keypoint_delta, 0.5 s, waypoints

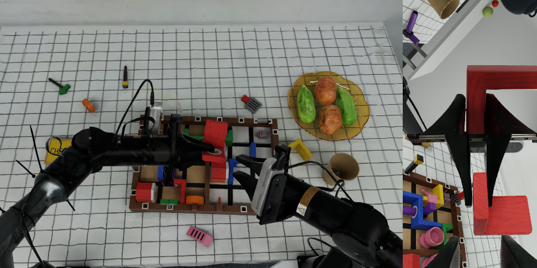R 83 555 187, -69 42 59, 15 -71 69, 28. L 21 579 229, 95 29 10, 14 -71 69, 12. Camera 866, 2 91 42, 100 -2 0

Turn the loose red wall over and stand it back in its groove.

R499498501497500498499493504 L502503503498509492501492509
